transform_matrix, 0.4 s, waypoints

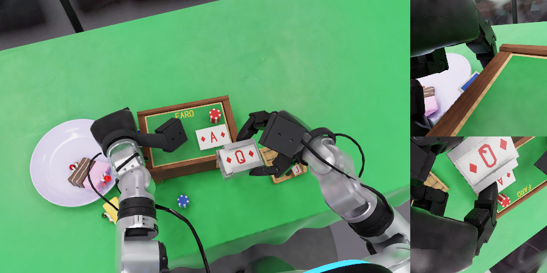R 261 -91 167, 2 71 -71, 100 -4 -1, 53, tips 12 48 133, 11 111 128, -32 41 64. L 408 103 46, 4 -2 -100, -99 11 -5, 89, tips -4 -32 122, -4 -138 132, -39 -44 57. Camera 72 59 771, 38 -13 -92, -34 -94 0
right matrix: 0.039 0.999 0.025 0.261 0.707 -0.045 0.706 -0.091 0.707 -0.010 -0.708 0.167; gripper: 0.053; thumb: 0.012 0.048 0.133; index: 0.011 0.111 0.128; middle: -0.032 0.041 0.064
left matrix: -0.116 -0.992 0.043 0.408 -0.993 0.115 -0.025 0.103 0.020 -0.046 -0.999 0.046; gripper: 0.089; thumb: -0.004 -0.032 0.122; index: -0.004 -0.138 0.132; middle: -0.039 -0.044 0.057

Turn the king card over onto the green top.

right matrix: 0.040 0.999 0.023 0.261 0.706 -0.044 0.707 -0.091 0.707 -0.012 -0.707 0.167; gripper: 0.036
left matrix: -0.116 -0.992 0.053 0.409 -0.993 0.114 -0.033 0.105 0.027 -0.057 -0.998 0.035; gripper: 0.095; thumb: -0.004 -0.033 0.123
